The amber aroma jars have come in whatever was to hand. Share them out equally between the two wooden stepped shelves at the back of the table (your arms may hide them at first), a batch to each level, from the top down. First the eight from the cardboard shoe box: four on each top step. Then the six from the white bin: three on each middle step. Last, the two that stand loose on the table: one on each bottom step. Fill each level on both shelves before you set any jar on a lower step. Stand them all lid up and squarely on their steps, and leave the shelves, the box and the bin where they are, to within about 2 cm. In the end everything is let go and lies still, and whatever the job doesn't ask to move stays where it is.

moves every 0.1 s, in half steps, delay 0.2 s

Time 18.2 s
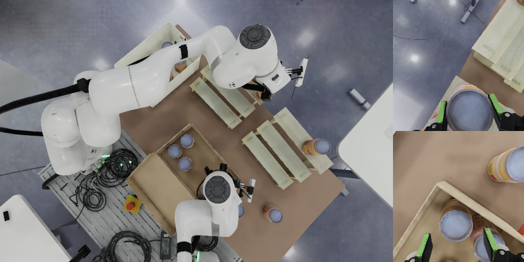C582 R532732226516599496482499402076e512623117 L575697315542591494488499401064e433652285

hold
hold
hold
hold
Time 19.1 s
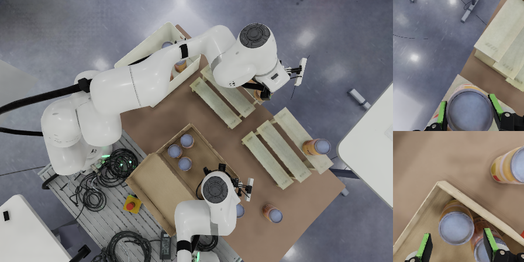C582 R532738226517598498485500401076e512623120 L575701318542591494488499401064e433653285

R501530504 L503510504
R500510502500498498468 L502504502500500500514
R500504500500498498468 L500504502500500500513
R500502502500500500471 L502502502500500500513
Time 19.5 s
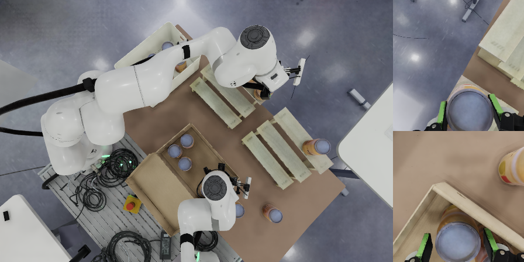C582 R533745226517598498486500401073e514623124 L576703318541591495488500401064e434655286

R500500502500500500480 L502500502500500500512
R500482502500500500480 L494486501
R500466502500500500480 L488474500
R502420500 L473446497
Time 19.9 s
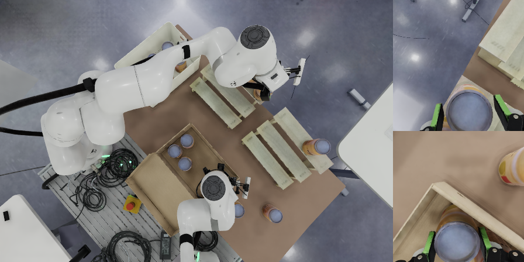C582 R532745226518598498486501401063e513623122 L576703318542591495488500401077e434654286

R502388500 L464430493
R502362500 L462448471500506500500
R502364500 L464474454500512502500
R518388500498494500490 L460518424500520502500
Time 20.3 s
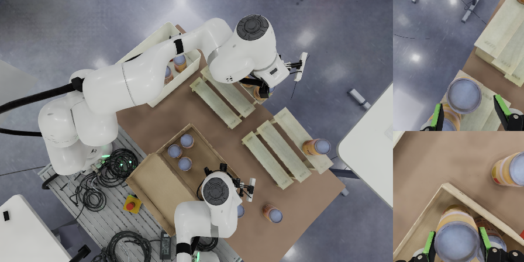C582 R533724227519598499486501401063e510623115 L570689316542591495486501401077e429648284

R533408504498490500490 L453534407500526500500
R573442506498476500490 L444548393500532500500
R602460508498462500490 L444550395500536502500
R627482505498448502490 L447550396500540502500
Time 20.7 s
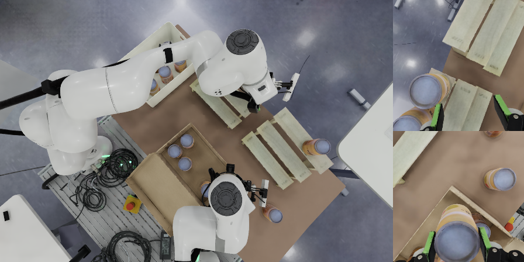C582 R540704228519598500495501400063e510623110 L560694297538591487467500406077e419640279

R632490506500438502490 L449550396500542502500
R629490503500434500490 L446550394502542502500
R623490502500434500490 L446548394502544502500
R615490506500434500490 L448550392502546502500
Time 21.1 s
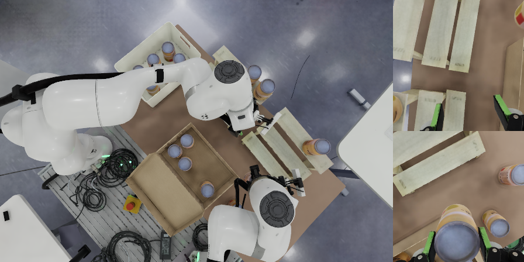C582 R567702228517598507538500407063e515623112 L549704275530592477440500420077e411634274

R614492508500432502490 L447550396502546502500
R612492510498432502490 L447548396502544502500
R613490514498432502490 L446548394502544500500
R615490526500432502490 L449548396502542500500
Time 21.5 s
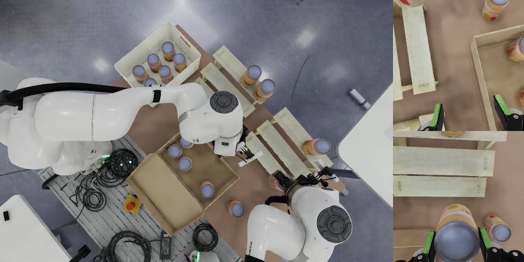C582 R591700228512598514578499437063e522623118 L538714253520593470416500445077e407632270

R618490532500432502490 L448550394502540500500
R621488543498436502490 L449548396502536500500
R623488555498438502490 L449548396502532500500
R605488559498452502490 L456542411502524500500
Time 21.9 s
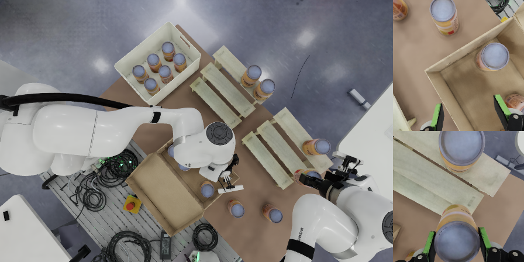C582 R616699234504598518598499482063e533626132 L527724230510594466404500473077e406631266

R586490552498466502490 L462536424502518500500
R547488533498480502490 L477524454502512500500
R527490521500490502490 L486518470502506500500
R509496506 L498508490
